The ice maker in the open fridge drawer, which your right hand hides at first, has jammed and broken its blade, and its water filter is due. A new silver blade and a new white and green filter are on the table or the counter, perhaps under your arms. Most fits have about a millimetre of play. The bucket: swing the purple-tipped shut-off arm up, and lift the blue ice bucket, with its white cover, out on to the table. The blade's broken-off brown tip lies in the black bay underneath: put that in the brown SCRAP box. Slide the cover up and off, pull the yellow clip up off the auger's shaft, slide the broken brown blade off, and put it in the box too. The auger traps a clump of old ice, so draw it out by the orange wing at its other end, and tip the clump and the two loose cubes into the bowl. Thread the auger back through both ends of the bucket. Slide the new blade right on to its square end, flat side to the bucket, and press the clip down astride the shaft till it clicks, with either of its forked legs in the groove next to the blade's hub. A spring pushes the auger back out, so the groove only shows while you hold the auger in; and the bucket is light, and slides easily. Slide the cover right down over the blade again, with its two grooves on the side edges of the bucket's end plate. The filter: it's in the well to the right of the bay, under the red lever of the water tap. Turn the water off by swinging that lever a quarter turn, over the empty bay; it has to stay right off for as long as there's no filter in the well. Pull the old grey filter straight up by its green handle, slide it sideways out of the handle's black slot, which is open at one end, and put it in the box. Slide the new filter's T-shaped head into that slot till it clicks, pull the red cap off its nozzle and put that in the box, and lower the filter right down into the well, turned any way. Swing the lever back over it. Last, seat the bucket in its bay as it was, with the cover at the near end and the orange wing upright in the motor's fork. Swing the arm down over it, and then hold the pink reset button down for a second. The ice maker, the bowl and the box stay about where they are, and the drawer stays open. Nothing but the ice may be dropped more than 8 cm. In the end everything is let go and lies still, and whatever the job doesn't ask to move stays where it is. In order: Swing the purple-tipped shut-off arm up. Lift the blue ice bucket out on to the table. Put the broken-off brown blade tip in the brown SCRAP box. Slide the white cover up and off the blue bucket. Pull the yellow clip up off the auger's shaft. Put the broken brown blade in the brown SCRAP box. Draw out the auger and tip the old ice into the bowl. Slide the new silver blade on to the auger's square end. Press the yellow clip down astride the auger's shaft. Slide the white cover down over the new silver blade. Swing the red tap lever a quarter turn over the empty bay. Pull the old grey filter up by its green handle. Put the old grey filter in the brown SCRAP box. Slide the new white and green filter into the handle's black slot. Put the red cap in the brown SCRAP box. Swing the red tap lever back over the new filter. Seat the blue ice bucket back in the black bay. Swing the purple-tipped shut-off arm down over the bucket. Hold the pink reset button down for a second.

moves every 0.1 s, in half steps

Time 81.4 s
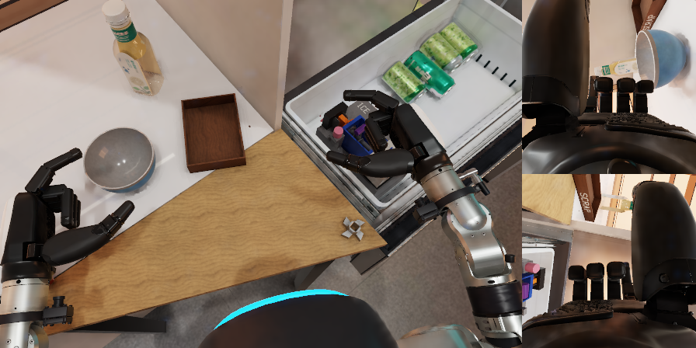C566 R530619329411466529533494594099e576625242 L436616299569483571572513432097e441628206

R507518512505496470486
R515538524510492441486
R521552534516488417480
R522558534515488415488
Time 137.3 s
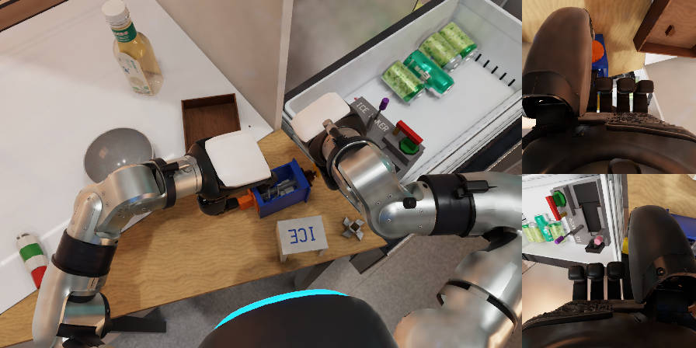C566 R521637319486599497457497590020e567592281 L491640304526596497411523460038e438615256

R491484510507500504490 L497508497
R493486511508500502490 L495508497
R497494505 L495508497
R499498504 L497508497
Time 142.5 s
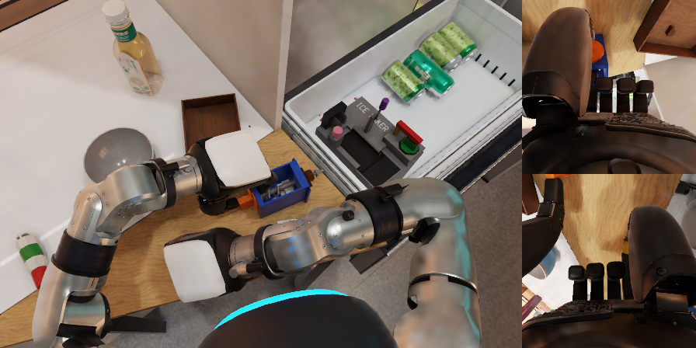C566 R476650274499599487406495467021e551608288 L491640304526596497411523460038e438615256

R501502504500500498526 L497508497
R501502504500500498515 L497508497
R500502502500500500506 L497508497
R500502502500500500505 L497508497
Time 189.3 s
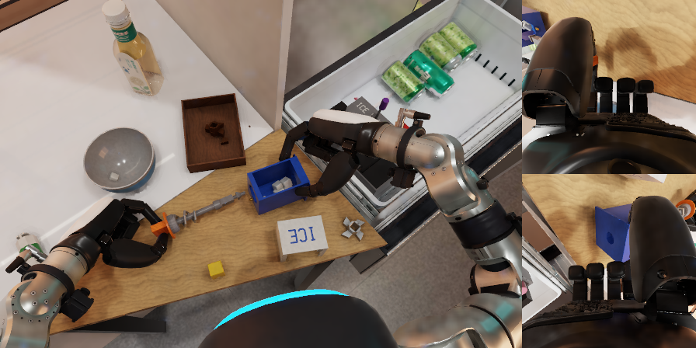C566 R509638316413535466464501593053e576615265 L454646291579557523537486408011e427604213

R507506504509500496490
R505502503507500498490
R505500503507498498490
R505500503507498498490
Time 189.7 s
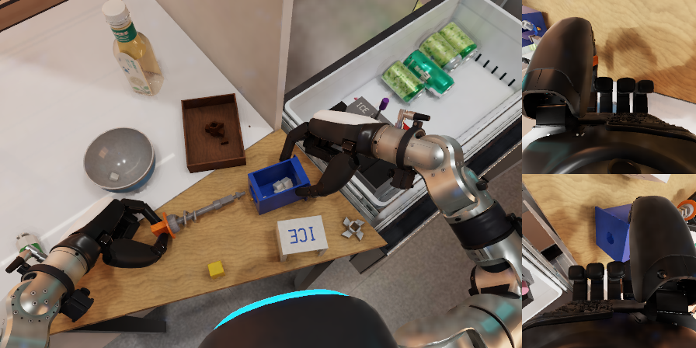C566 R509638316413536466463500593053e576615265 L454646291579557523537486408011e427604213

R505500503507500498490
R503500503
hold
hold
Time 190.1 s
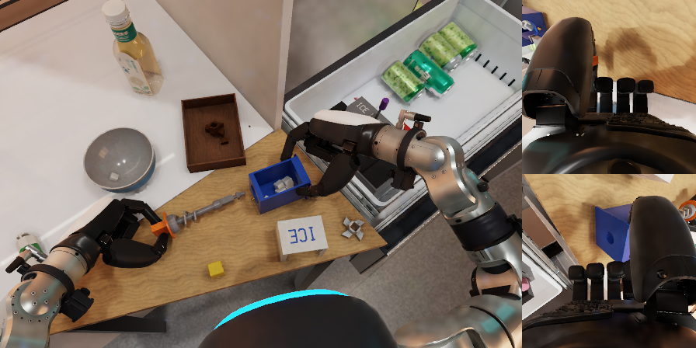C566 R509639316413537467463498593053e576615264 L454646291579557523537486408011e427604213

hold
hold
R503478503
R507454504
R506428501
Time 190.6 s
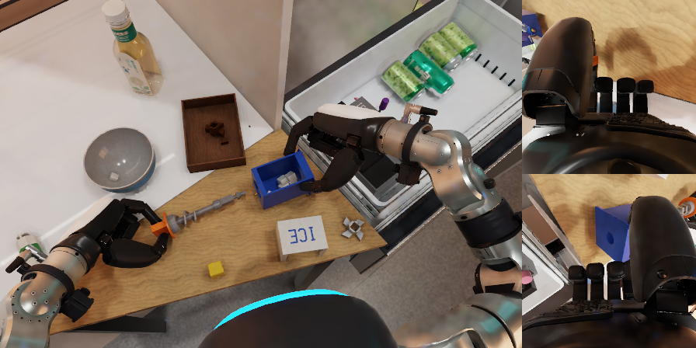C566 R511634317414539468464498593053e576613265 L454646291579557523537486408011e427604213

R500414498501498504490
R472414495510498511490
R447420491516498518490
R420436489528498521490
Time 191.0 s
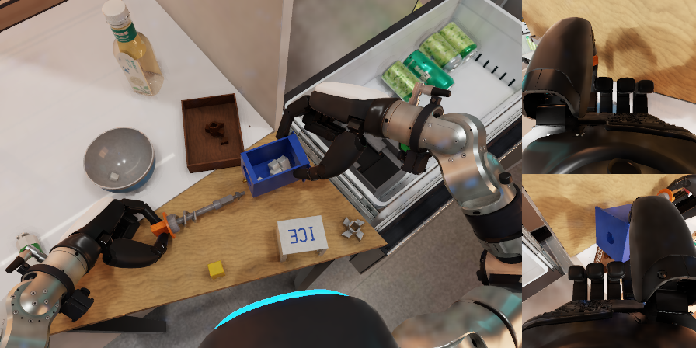C566 R507621317412537469463491592053e576610268 L454646291579557523537486408011e427604213

R408448490536498521490
R399464494543498519490
R395478499548498516490
R395490509550498512490
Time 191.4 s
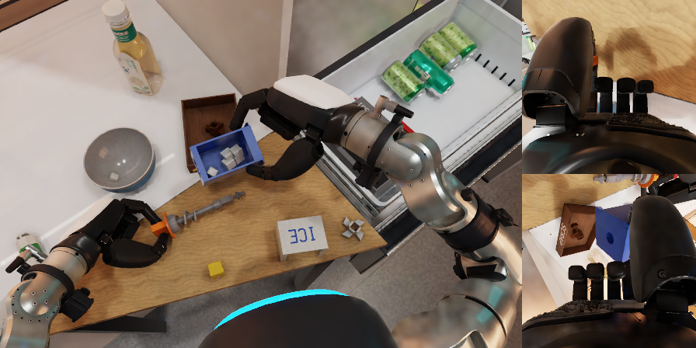C566 R487612315408531475464461585053e570615273 L454646291579557523537486408011e427604213

R393496515551496510490
R395502526548494508490
R393504531546492505490
R396506538545492503490
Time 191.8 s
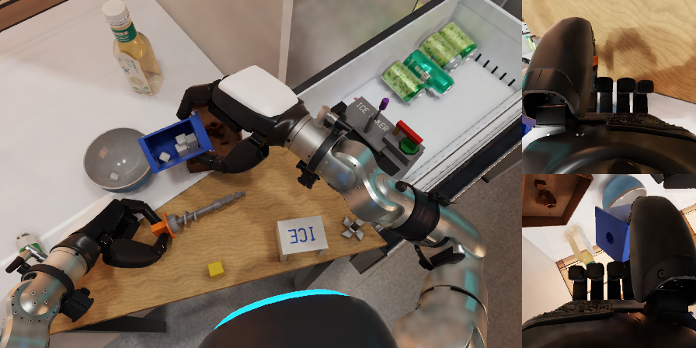C566 R469610319407531480464438570053e559618280 L454646291579557523537486408011e427604213

R396508538543490502490
R398506537543490502490
R399506535541490502490
R417508529543492502490
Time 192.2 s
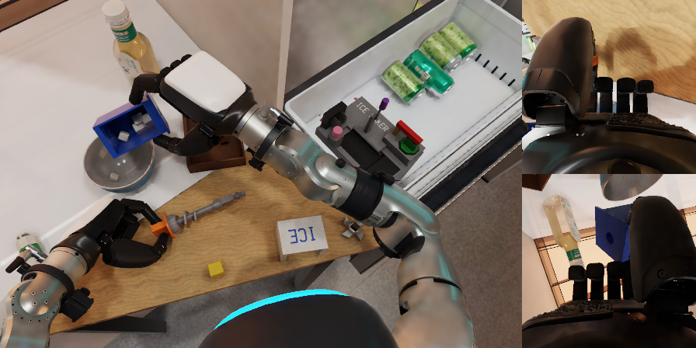C566 R452611326407533483463423552053e546618285 L454646291579557523537486408011e427604213

R429510520545492503490
R456516512550494506490
R472518504555496509490
R482520498559496512490
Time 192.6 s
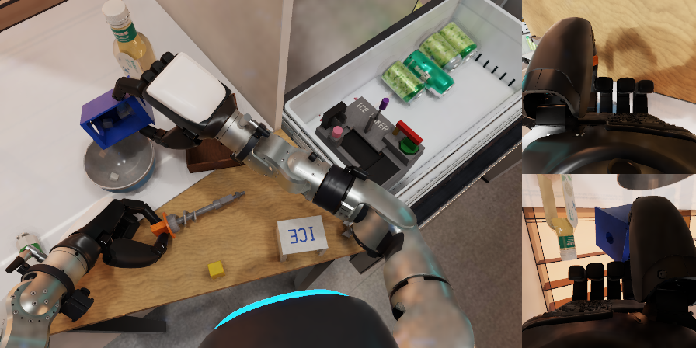C566 R446615330406533492466410528053e539618286 L454646291579557523537486408011e427604213

R483520494560496515490
R485520492561496513490
R486520490561496511490
R487504485562496507490
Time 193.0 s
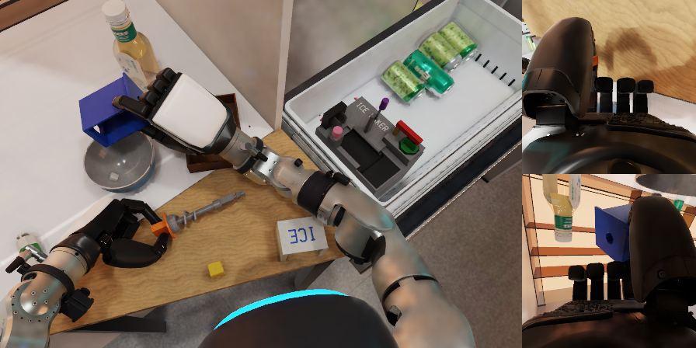C566 R444618330404527502473404497053e532619285 L454646291579557523537486408011e427604213

R490496481562498501490
R492488475563500497490
R490482475563502497490
R489480470565500497490
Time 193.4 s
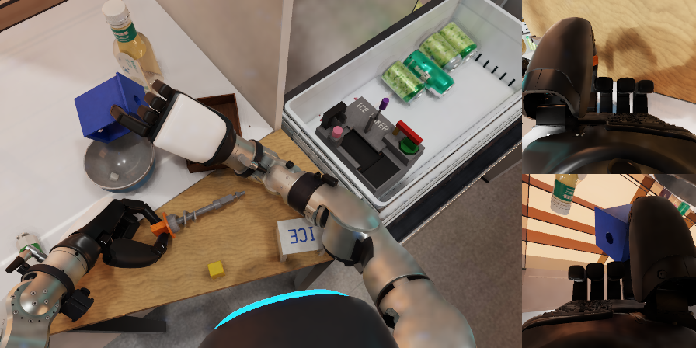C566 R444618327404525512473410465053e527618284 L454646291579557523537486408011e427604213

R487480470565500495490
R489484470564502491490
R489486469563502489490
R488484466564502489490
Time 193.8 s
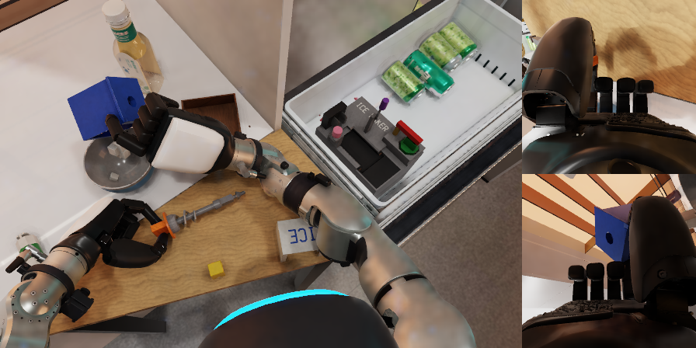C566 R444616324405523522468428438053e525617284 L454646291579557523537486408011e427604213

R485484461564500491490
R486486464564502491490
R488490466564504489490
R488492466564504489490
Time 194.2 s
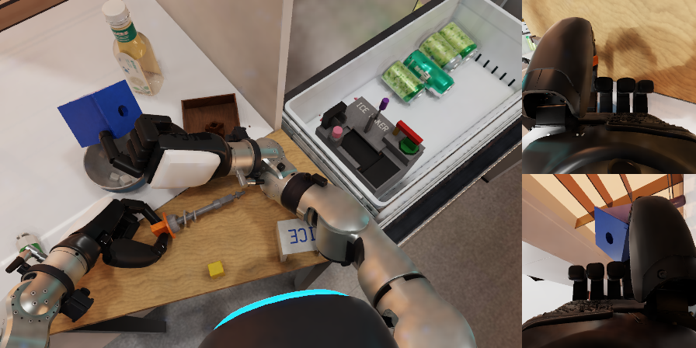C566 R443615319407519531464455418053e524617284 L454646291579557523537486408011e427604213

R488490464564504489490
R488492474543502494490
R490492481523500497490
R490492491510498500490
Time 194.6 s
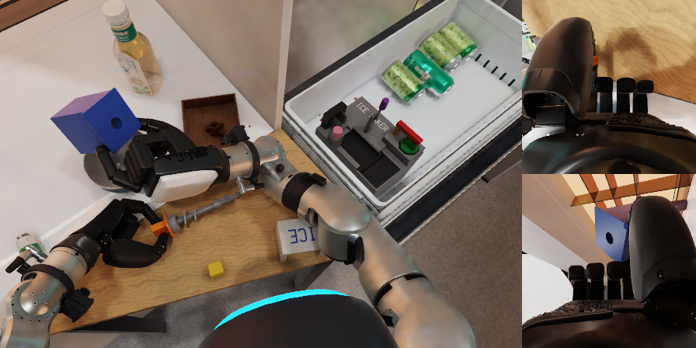C566 R443616316408516535462474411053e525617284 L454646291579557523537486408011e427604213

R493492496506500499490
R492492498
R494490499
R495496505478496505490
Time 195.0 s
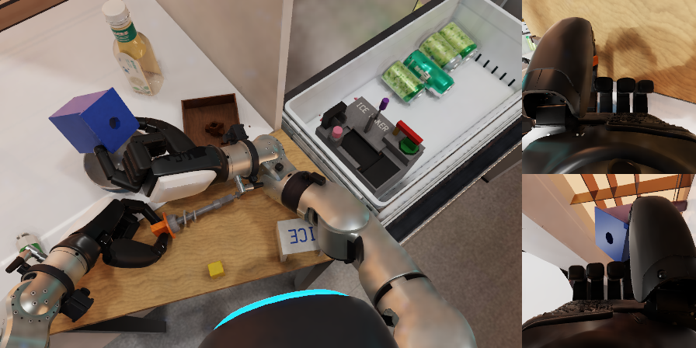C566 R442615315408516535462475411053e525616284 L454646291579557523537486408011e427604213

R498498516452494509490
R504502532431494512490
R507504539425496512490
R506510534423494512490
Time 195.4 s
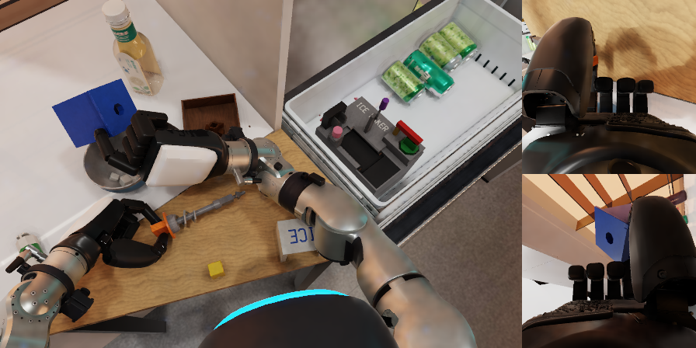C566 R442614320406521526467442426053e524617284 L454646291579557523537486408011e427604213

R505514530425492510490
R502514525425492510490
R503516523424492508490
R502518519424492506490
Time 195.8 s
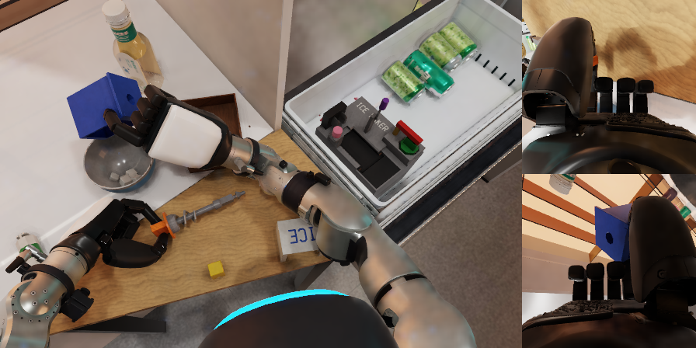C566 R443617327404526514471414458053e526617284 L454646291579557523537486408011e427604213

R499514512424490506490
R498502501425492502490
R499488496426492498490
R500466484429492495490
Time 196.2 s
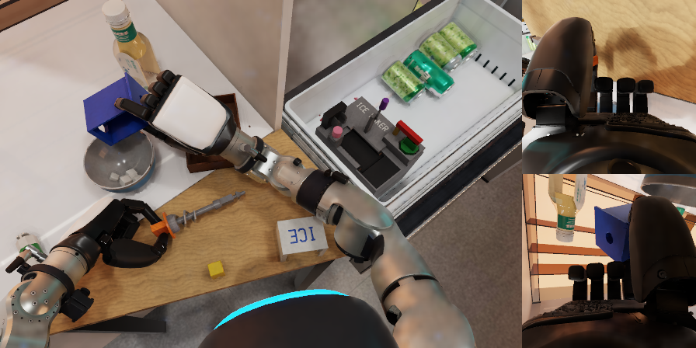C566 R445620331405532502468405501053e533618285 L454646291579557523537486408011e427604213

R496452474430492493490
R499442471430494491490
R500440473431494489490e513492505
R500454482456496495490e501496502
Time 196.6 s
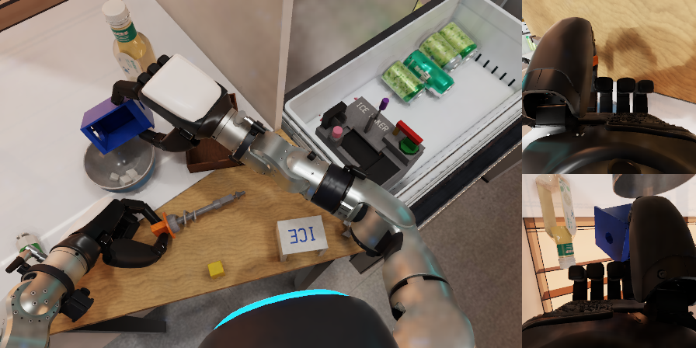C566 R445615329409538486460418540053e539617286 L454646291579557523537486408011e427604213

R502462490483498502490
R499472494
R498476493505496505490
R499478496505496505490
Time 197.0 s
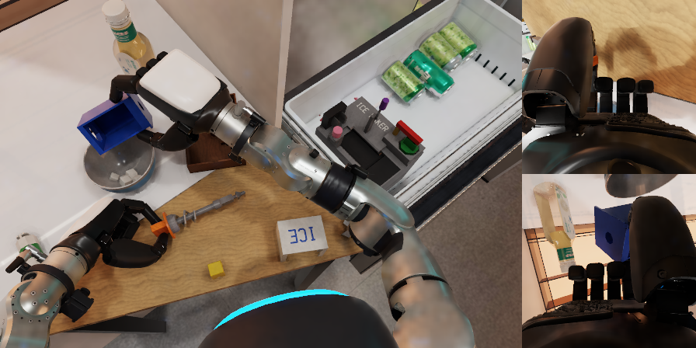C566 R445614328409537484460420545053e539617286 L454646291579557523537486408011e427604213

R499478496505498505490
R499482496505498503490
R499486498505500503490
R499494498
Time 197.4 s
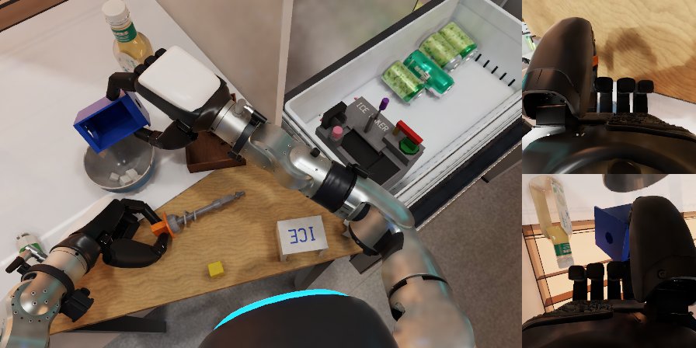C566 R445611328408536484461419543053e539617286 L454646291579557523537486408011e427604213

hold
hold
hold
hold
R534504488488500499490
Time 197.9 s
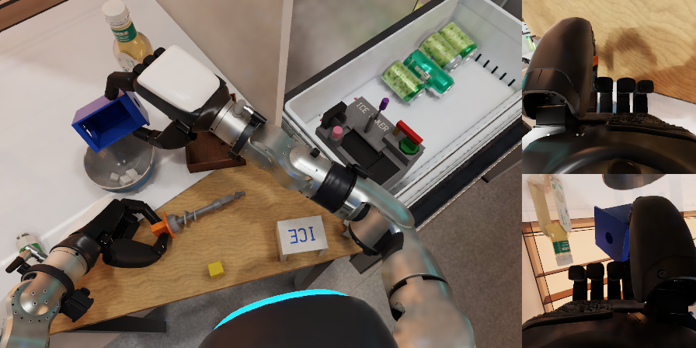C566 R445611327408536484461418543053e540618286 L454646291579557523537486408011e427604213

R570504476478502499490
R593500463469504499490
R591492456469504501490
R590488454467504500490
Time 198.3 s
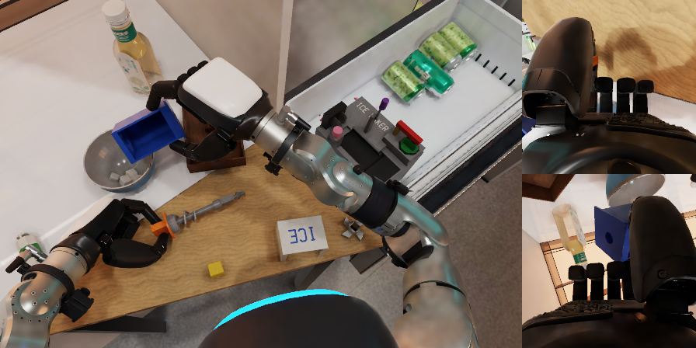C566 R461613323408534482462428557053e553621281 L454646291579557523537486408011e427604213

R591490456467504500490
R594494461464506497490
R595496464462506497490
R597498472456506493490
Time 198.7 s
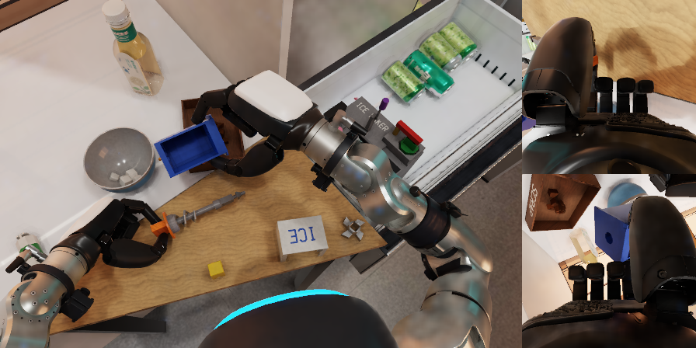C566 R478612317408532479463443573053e565620274 L454646291579557523537486408011e427604213

R600500479453506490490
R601508492450506486490
R601516500449506483490
R603528509449508479490
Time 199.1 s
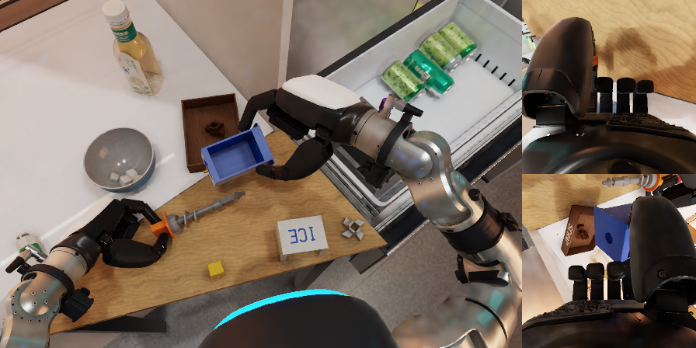C566 R495614316410534473462468587053e573614270 L454646291579557523537486408011e427604213

R603536515450510477490
R594542513458508479490
R580542509463506483490
R549554504476504490490
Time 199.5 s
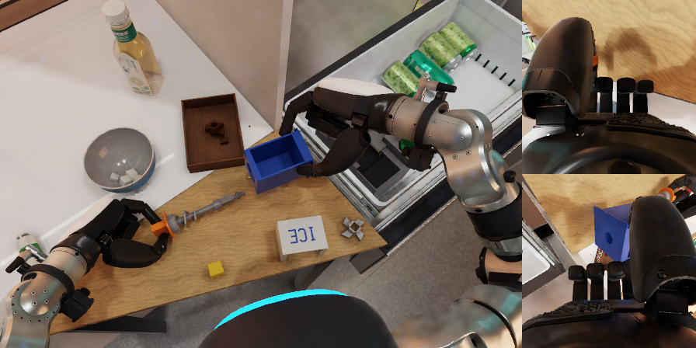C566 R509620318413538469464491593053e576610268 L454646291579557523537486408011e427604213

R525566500484504496490
R507574496492500498490
R503572497
R500566498
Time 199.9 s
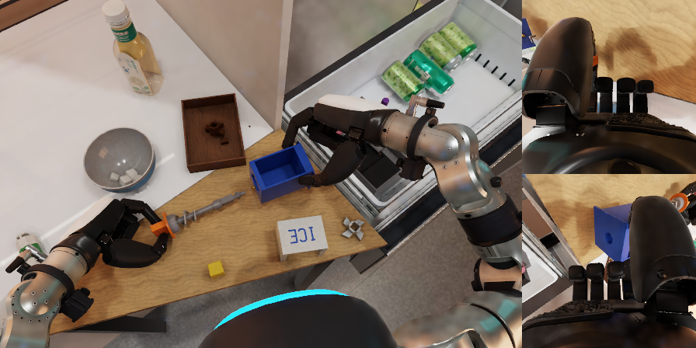C566 R509631318413538468464494593053e576614266 L454646291579557523537486408011e427604213

R499564496
R501544494494502499490
R505526495494502499490
R507514496494500499490
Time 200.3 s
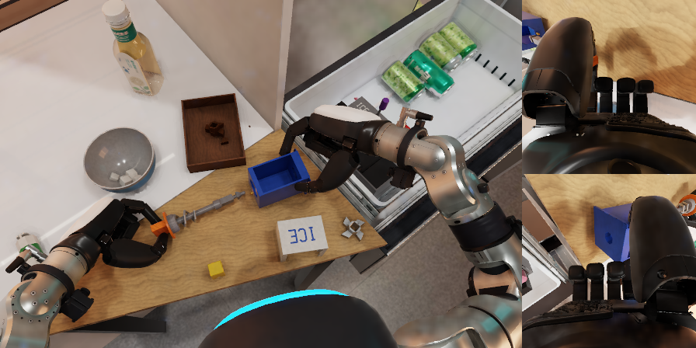C566 R509636318413538469465494593053e575616264 L454646291579557523537486408011e427604213

R506510493494500499490
R506510493494500499490
R506510493494500499490
R505508495
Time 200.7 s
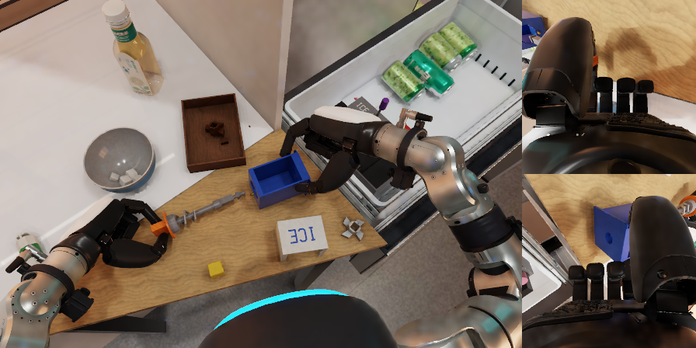C566 R509637317413538469465495593053e576616264 L454646291579557523537486408011e427604213

R503506497
R503504497
hold
hold
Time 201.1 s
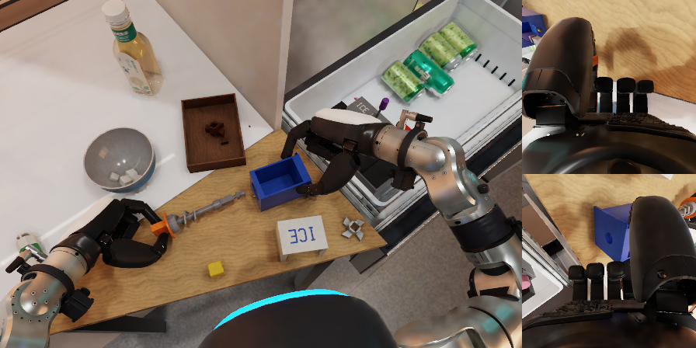C566 R510638317413537468465497593053e576616264 L454646291579557523537486408011e427604213

hold
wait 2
R500498500500498502490 L507500498
R500496500497496503490 L513500497502500500494
R502498500 L523498499504500501494
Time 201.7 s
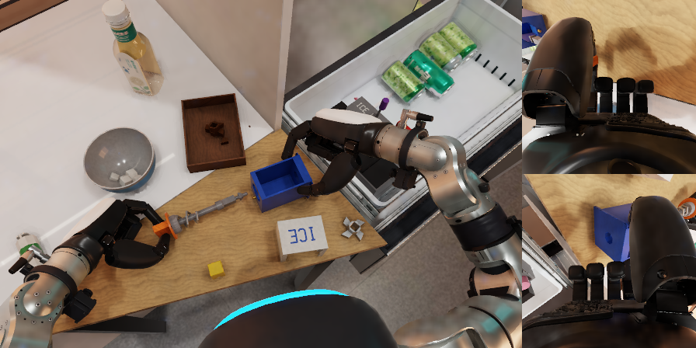C566 R510638317413537467464497593053e576616264 L455646291578558523537487408011e427604213

L526498502
L533500508
R496498499 L541504510
R496498499 L545508511
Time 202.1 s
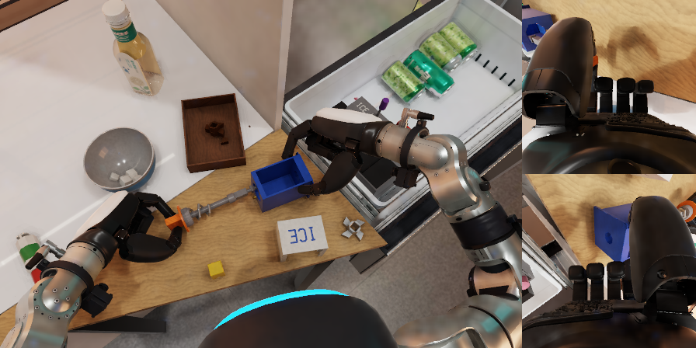C566 R510638317413536467463497593053e575616264 L461644294578557525537491407011e426605216

L543514509
L541516508494502501494
L539516508
L525518500494500501494
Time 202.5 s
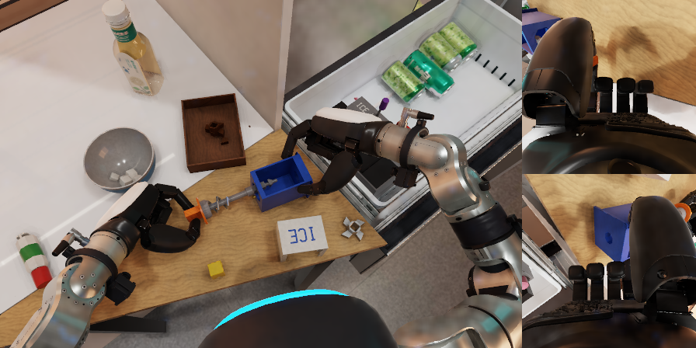C566 R510638317413536466463498593053e575616264 L468644297579557524536490407011e426607222

L521518499494500499494
L518514502
L521508507496502499494
L514510503
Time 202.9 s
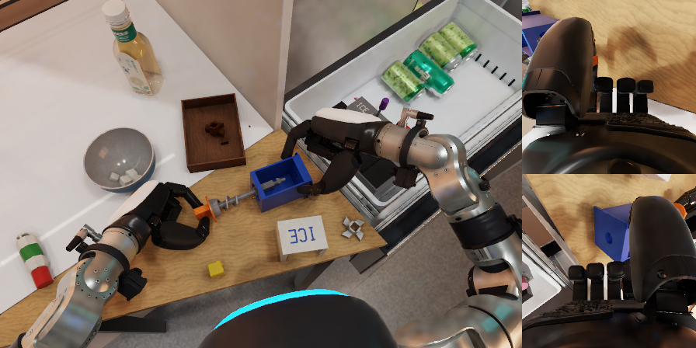C566 R510638317413536466463498593053e575616264 L471645298579556523535489407011e426609226

L512510503
L512510503496502501494
L515506506
L515506506498504501494
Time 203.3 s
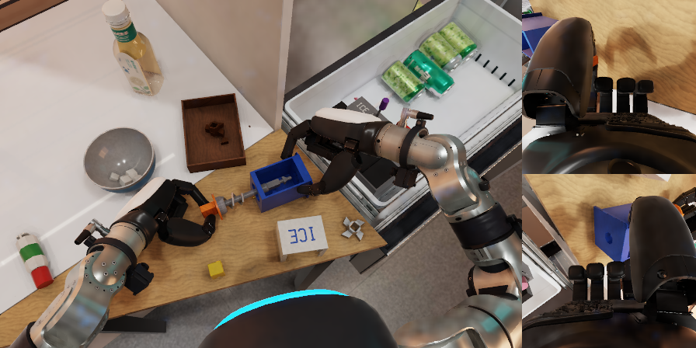C566 R510638317413536466463498593053e575616264 L474645299580557521534487407011e426611229

L509508504
L502508500
L498506501
L498504501
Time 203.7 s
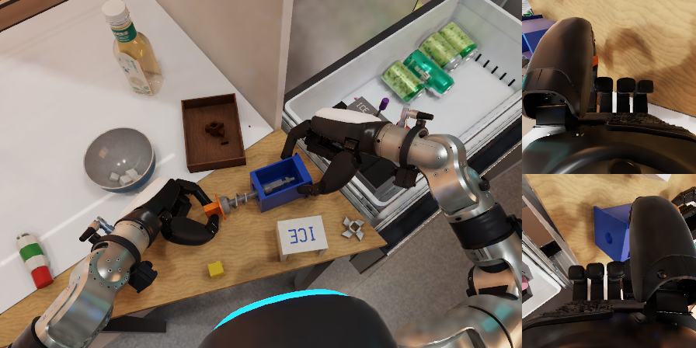C566 R510638317413536466463498593053e575616264 L475646299580557520533486407011e427611230

hold
hold
hold
hold
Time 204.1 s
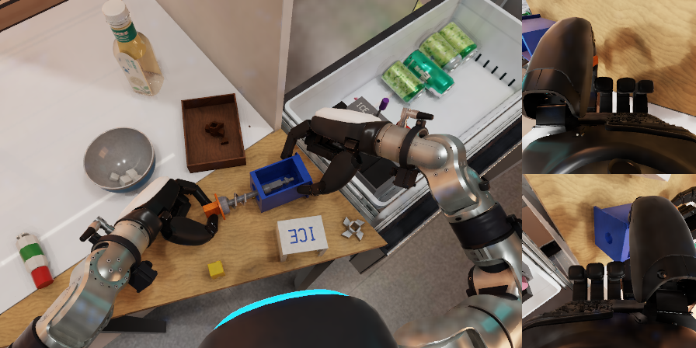C566 R510638317413536466463498593053e575616264 L474646299579557520533487407011e427612230

hold
hold
L505498503
L511496505498500500494
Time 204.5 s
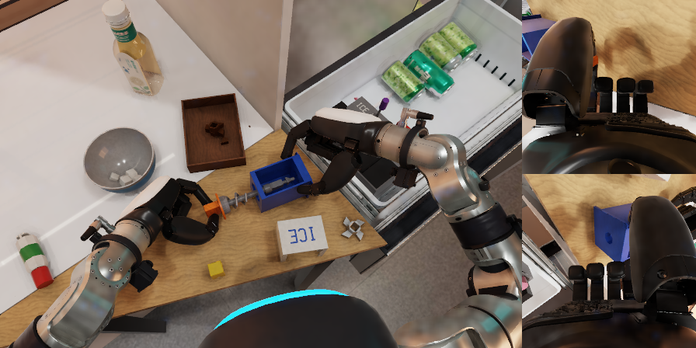C566 R510638317413536466463497593053e575616264 L475646299579557520533487406011e427612230

L511498505
L512502503
L516504500496500499494
L516502500
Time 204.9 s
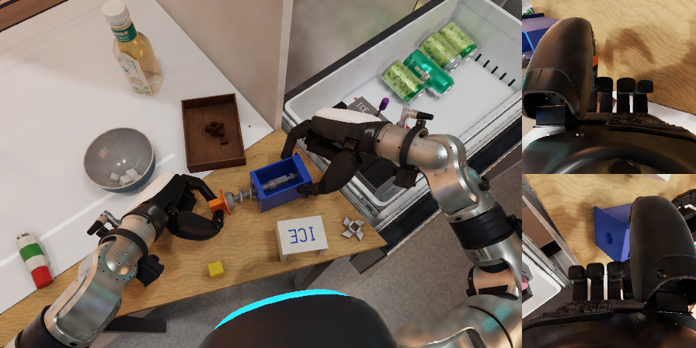C566 R510638317413536466463497593053e575616264 L477645301579557520533487407011e427613234

L516502502
L516502502496502501494
L512502501
L511506499
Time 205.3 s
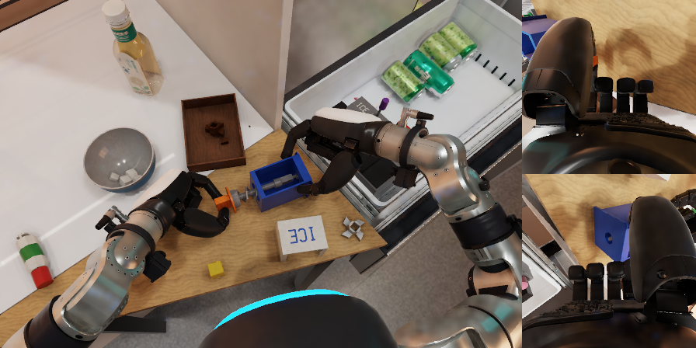C566 R510638317413536466463497593053e575616264 L479645302579558519533486407011e428614238

L514504501
L514502501
L514502501
L516502502
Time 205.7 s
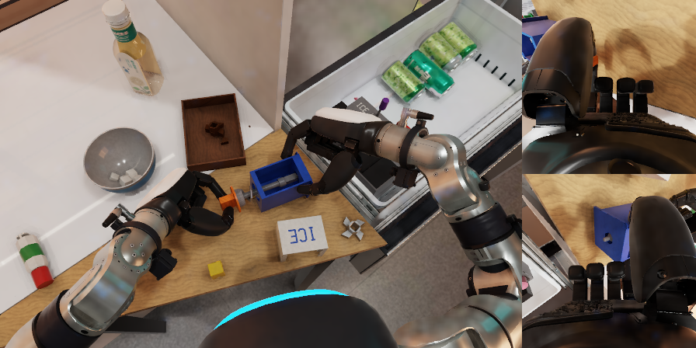C566 R510638317413536466463497593053e575616264 L481646303579558519533485407011e429615240

L514502501
L514502501
L516502504
L516500504
